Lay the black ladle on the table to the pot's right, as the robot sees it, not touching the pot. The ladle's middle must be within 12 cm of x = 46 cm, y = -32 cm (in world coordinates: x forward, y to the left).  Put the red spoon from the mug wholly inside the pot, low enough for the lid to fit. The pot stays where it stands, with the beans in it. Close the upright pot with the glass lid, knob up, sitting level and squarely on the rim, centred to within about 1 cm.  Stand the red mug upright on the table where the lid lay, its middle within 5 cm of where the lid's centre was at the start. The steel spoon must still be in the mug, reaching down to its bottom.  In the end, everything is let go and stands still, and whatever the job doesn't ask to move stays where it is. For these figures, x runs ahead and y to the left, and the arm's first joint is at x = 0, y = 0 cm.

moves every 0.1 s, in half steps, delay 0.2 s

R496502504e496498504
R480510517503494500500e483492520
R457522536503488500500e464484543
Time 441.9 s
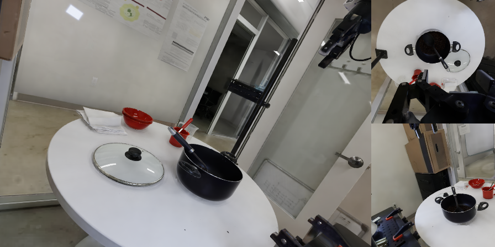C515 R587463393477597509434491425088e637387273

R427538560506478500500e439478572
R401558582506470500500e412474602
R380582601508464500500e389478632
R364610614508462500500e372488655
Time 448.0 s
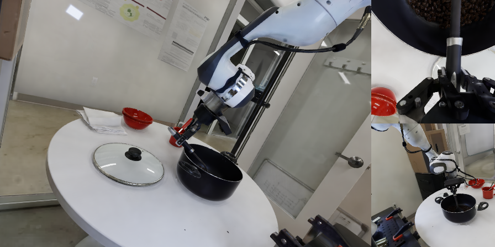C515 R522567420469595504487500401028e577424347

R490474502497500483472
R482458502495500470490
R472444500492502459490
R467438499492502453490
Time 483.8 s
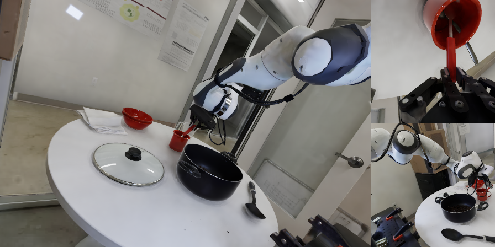C515 R539568490485585550411465531019e575466358

R509474506
R511446508
R511418511
R507388507
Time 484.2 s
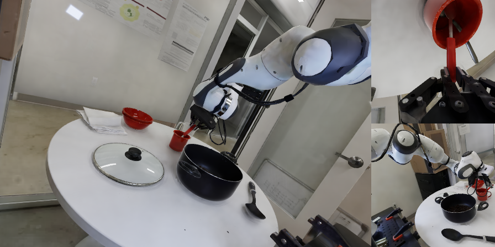C515 R540567491485585551411466531019e575465358

R504372499
R501378487492498503490
R500390480490498502490
R501428476490498502490
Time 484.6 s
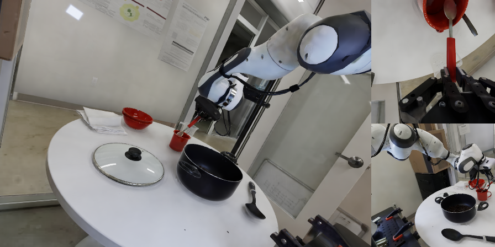C515 R541553495486583554412465531019e575458357

R501462473490496499490
R502486475492496500490
R501496479493496499490
R500494483493496499490
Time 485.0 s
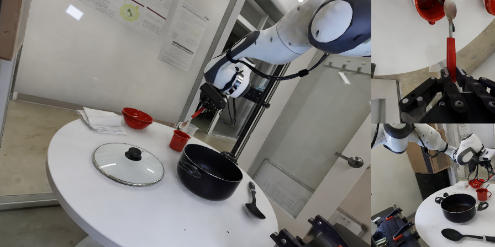C515 R541542495485583553412464532019e574449356

R498490487494496500490
R497486489494496500490
R497488492
R497492494
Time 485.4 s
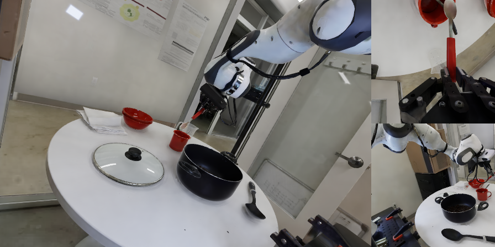C515 R542543493486584552412465532019e574448355

hold
R499504499
R499506501
R499506501
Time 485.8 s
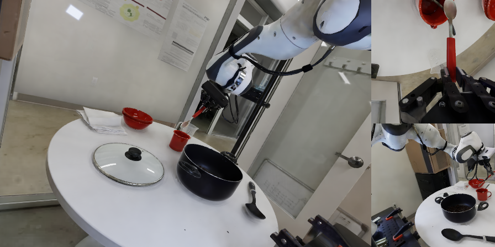C515 R541541492485585550411466531019e574446355

R497504503
R496502504
R499502504
R499500504
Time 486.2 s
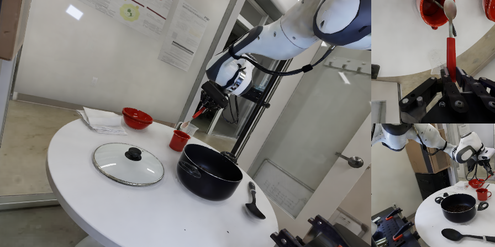C515 R541542492485585550411466532019e574446355

R500500506
R500500506
R504498487499496499490
R508494469493492496490
R516490440486486492490
R524484415479482490490
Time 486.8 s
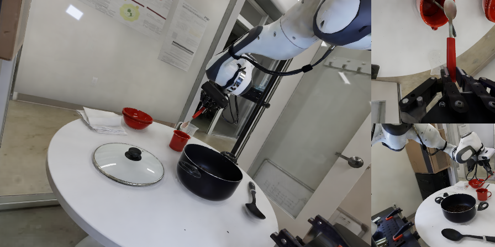C515 R541542491485586549411467531019e574445355

R526478405477482492490
R527476392476480490490
R527478384474480489490
R529482375473478488490
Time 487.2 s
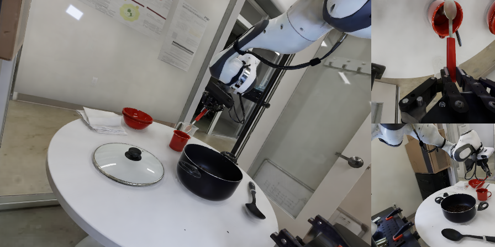C515 R544542484485590542407473525019e575438353

R523486402479486490490
R526490402479486490490
R531494399477484489490
R537496391476480488490
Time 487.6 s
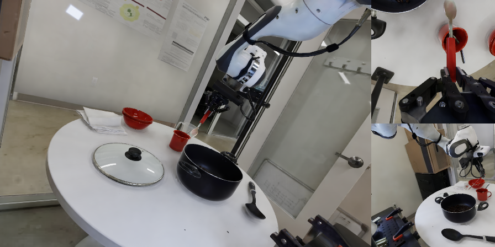C515 R546540470487594531404480518019e576428348

R531492416481486490490
R533492415481486490490
R535494409480486489490
R540500399477482486490
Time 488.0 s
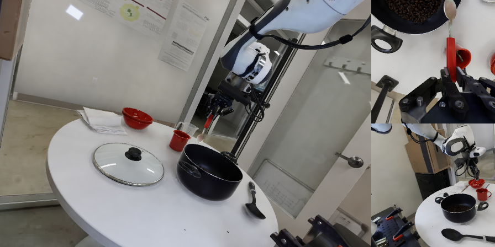C515 R549541458489597519401487510019e577422345

R533496420483488489490
R533502420484488490490
R536508417483486489490
R540516408479484488490
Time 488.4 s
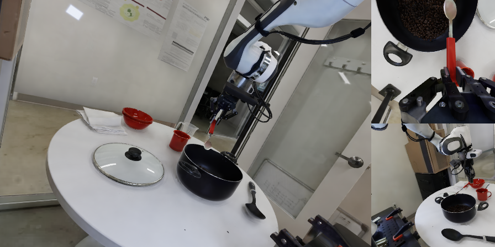C515 R551543447493599509400492502019e578418342

R534510427484488490490
R529528442489492492490
R526546453490494493490
R525564454490494493490
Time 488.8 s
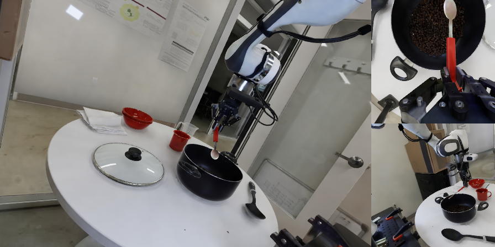C515 R555547435497600500400497495018e578416340

R519552471494496494490
R514566488
R510576504
R507592510
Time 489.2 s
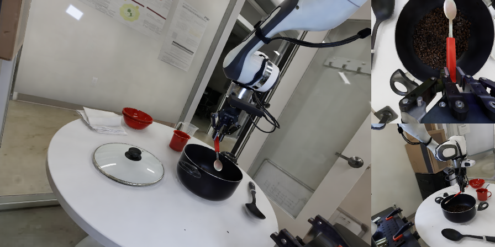C515 R557555428500600494400499490018e576417341

R506578514
R505584521
R502586527503504503490
R499588530503504503490
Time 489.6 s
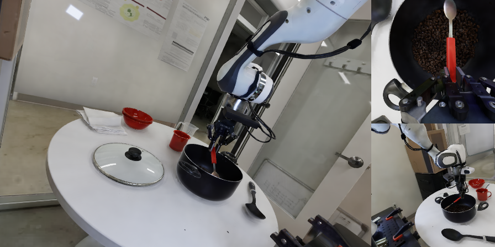C515 R558566425502600493401501489018e574423344

R499574530503506503490
R499568533506506503490
R498560534506506503490
R498554534504504504490
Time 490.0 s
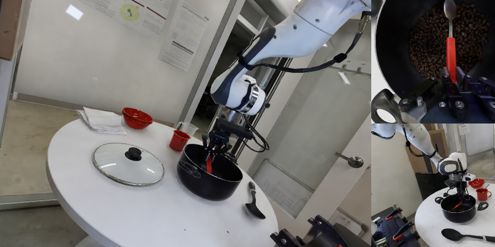C515 R558575425502600493401501489018e573429347

R498548534504504504490
R499544530504506504490
R499536527504506504490
R499534524504506501490
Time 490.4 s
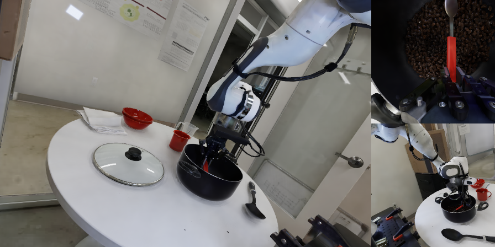C515 R558582427502600493401501489019e572435350

R499534524504506501490
R499536524504506501490
R500536523503506503490
R500534523504506504490
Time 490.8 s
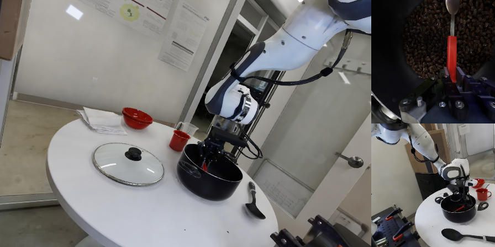C515 R558585428502600493401501488018e572438351

R500528520504506504490
R500522520504506504490
R500518517504506501490
R500516517504506501490
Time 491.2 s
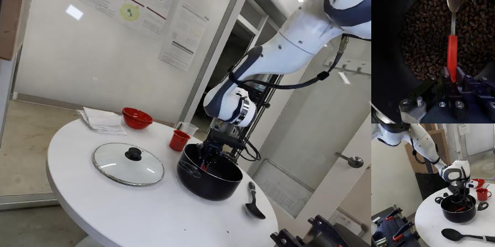C515 R558588429502600493401501488018e572440352

R500514517504506501490
R500514517504506501490
R500512514504506501490
R503510511
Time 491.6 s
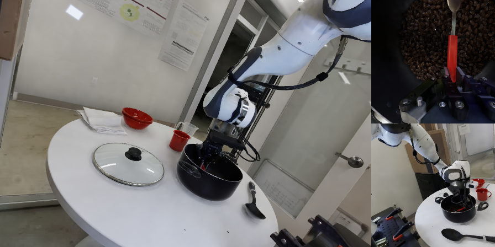C515 R558588430501600493401501489018e572441352

R504504507
R504500504
R503498503
R503496503
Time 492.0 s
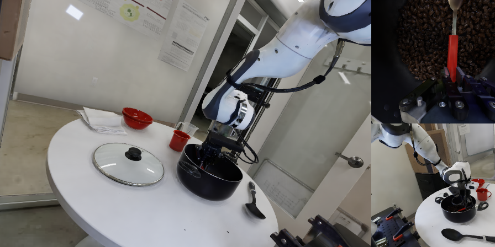C515 R557590431500600495400500491018e572443353

R501496501
hold
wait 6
R500498497499500499540
R500498497499500499540
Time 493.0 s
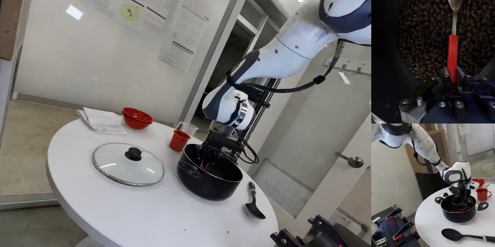C515 R558590432500600495400500491018e572443353

R500498497499500499540
R500498497497500500540
R501500496497500500536
R501500496497500500527
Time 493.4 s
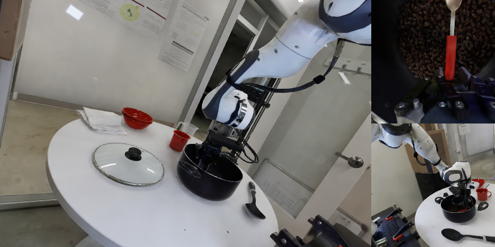C515 R558590432501600496400500491040e572443353

R501500499499500501518
R501498499500500500510
hold
hold
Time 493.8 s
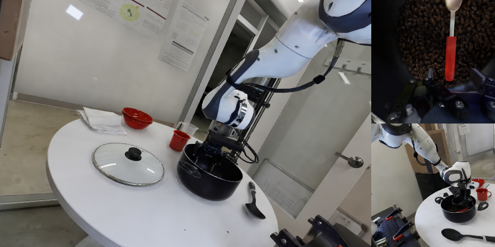C515 R558590431501600495400500491072e572443353

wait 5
R500484500
R500470500
R500434497
R501404490500502500500
R501370476499508499500
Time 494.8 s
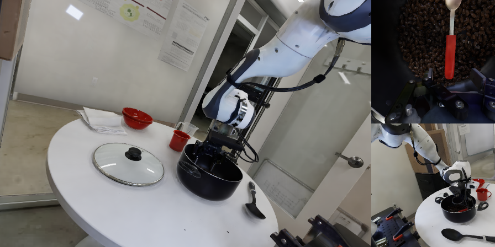C515 R558588432500600496400500491072e572441352

R501348462499512499500
R467358442499518499500
R434378427499524499500
R414424425500524497500
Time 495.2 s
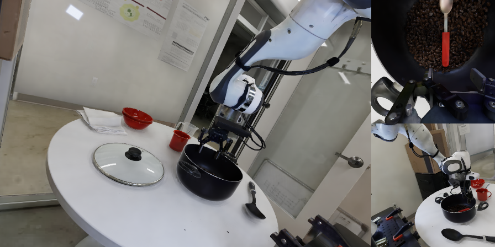C515 R557575433500600496400500494072e573433349

R410464429500520497500
R416490440501518496500
R446502461501514496500
R447504471503514497500
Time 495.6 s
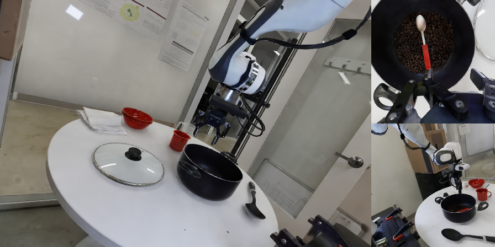C515 R543559424499600496400499507072e569421338

R442504477503516497500
R428504474503516497500
R439504482504512499500
R430506483504512499500
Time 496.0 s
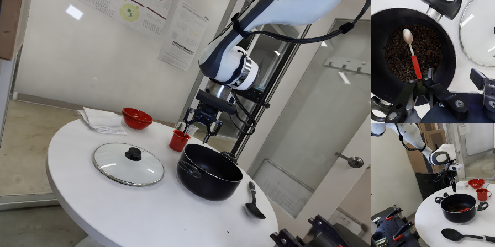C515 R533559418499600496401500514072e566421334

R426508484504514499500
R415510484504518499500
R431512488503514497500
R426514487503514497500
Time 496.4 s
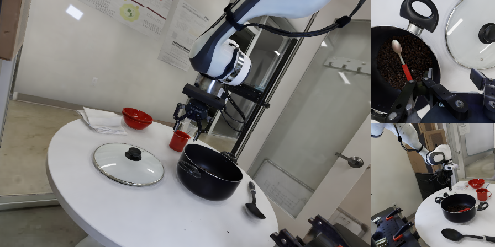C515 R523559414499600497402500521072e562421331

R422516486503514497500
R411514483501516499500
R428514488501512499500
R423516487501514499500
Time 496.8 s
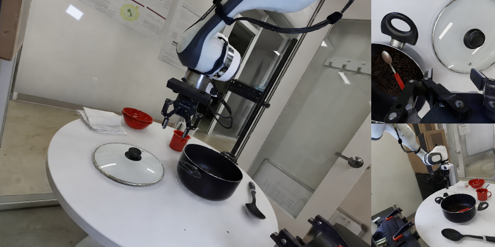C515 R512559410500600498404500528072e558423328

R421520487503516500500
R416520486503516500500
R428520488503512500500
R439530491501510499500
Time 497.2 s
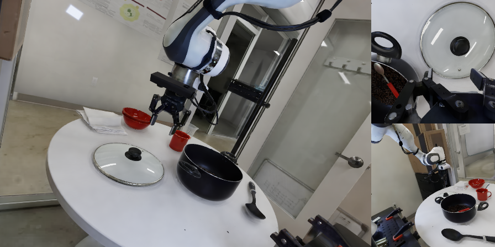C515 R502559406500600499406500535072e554426325

R452538495501508499500
R460542498501508499500
R465542499500506500500
R467538499
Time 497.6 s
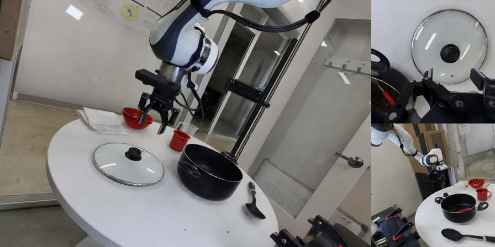C515 R494561403500600500408500539072e551430324

R472528500
R476526502
R480526500
R482530499
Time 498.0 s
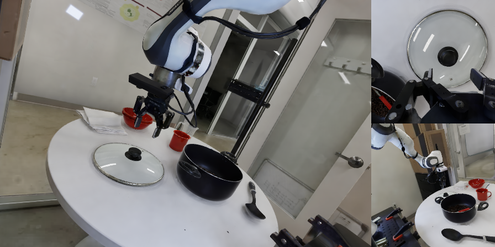C515 R491565403501600500409501541072e549434324

R482532499
R482530499
R482526499
R482520499
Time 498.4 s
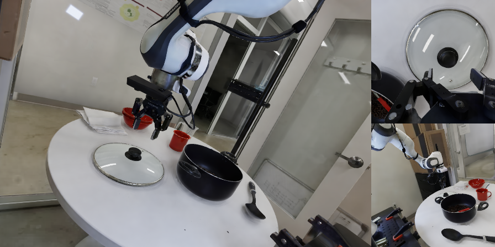C515 R491567403501600500409501541072e549436324

R482516499
R482514499
R484512499
R487512499
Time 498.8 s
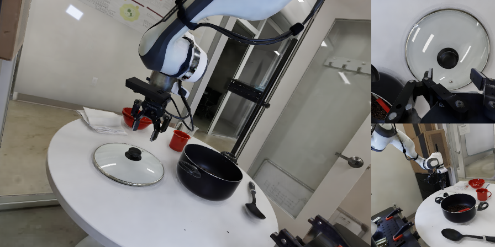C515 R491569403501600500409501541072e548437324

R490510499
R493506499
hold
hold
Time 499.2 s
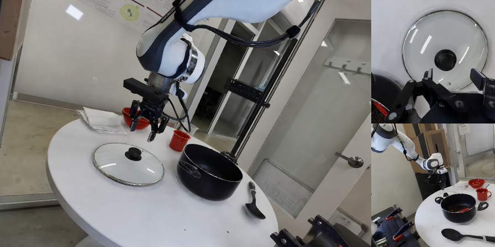C515 R489570403500600500409500542072e548439324

hold
R503496500
R504498499
R504498499
R504498499
R504498499
R504498499
R504498499
R504516499500502500492
R506534500500502500492
R506550500500502500493
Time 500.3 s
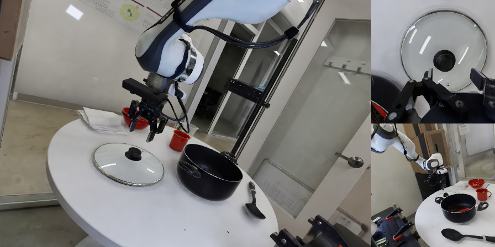C515 R488570403500600500409500542072e547440325

R504560501
R499558507
R493550513
R489540514506498503500
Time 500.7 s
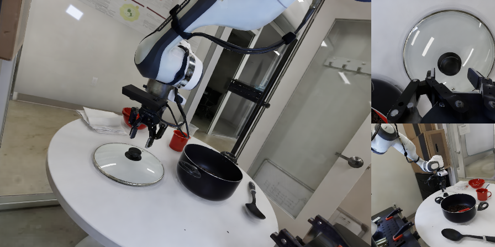C515 R491576402501600498410502543064e547442325

R486528514506498503500
R486524514506498503500
R486524514504498504500
R486528514504498504500
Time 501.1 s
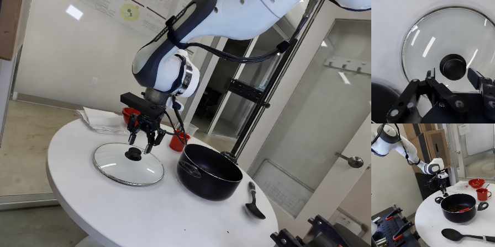C515 R491580402502600498410503543064e546445326

R489530514504498504500
R489528514504498504500
R489522514504498504500
R487516513504498504500
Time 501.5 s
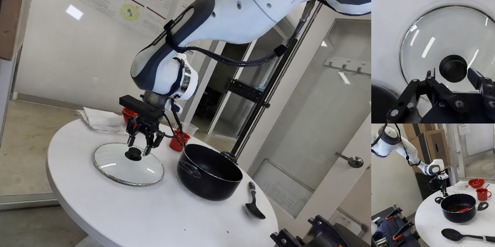C515 R491583402502600498410503543064e546447327

R487512513504498504500
R486510512504498504500
R489508509
R494506506
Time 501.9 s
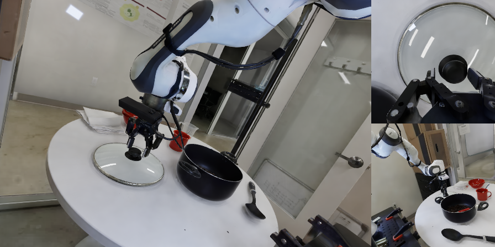C515 R491584403501600498410502543064e546449327

R497504503
hold
hold
hold
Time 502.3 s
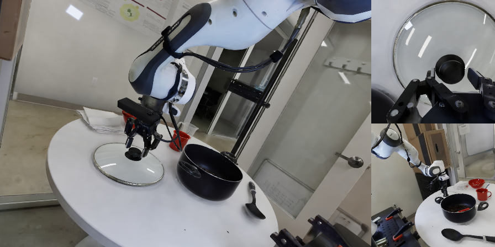C515 R490585404500600500410500543064e546450328

hold
hold
R501498499500500500460
R501498499500500500460
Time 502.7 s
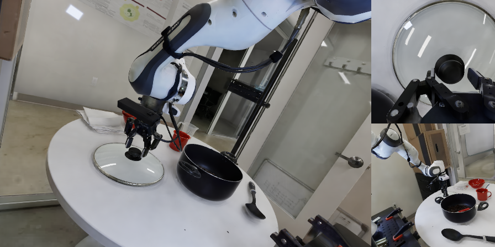C515 R490585404500600500409500542064e546450328

R501498499500500500460
R501498499500500500460
R501498499500500500460
R501498499500500500460
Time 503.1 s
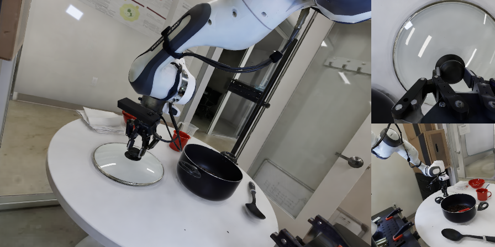C515 R490585404500600500409500542046e546450328

R501498499500500500460
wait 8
R501482499
R501468499
R501432499
R501396499
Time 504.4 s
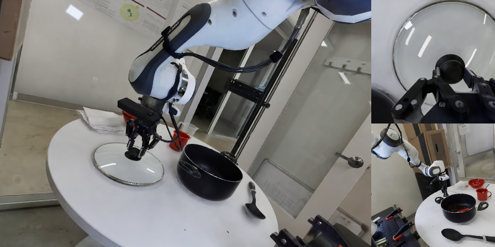C515 R490585404500600500409500542046e546450327

R500354497
R504328496
R510360490
R522360488498500493490
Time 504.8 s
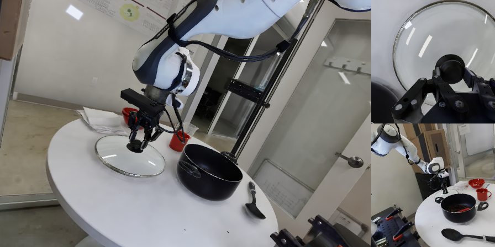C515 R488576405498600501409498542046e547443326

R534360491498500493490
R564384498500500492490
R585406504498500493490
R602428504498500493490
